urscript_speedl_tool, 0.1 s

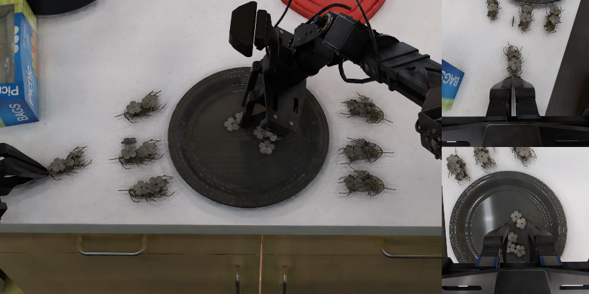R 5 819 504, -55 83 3, 10 3 99, 29. L -282 836 424, 69 66 28, 37 0 -93, 3. Camera 852, -3 88 48, 100 4 0

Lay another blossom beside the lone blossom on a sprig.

speedl(in_tool([-0.008, 0.000, 0.032, 0.27, -0.12, -0.40]), a=5) # right
rq_move(142) # right
speedl(in_tool([0.000, 0.000, 0.000, 0.00, 0.00, 0.00]), a=5) # left
rq_move(255) # left
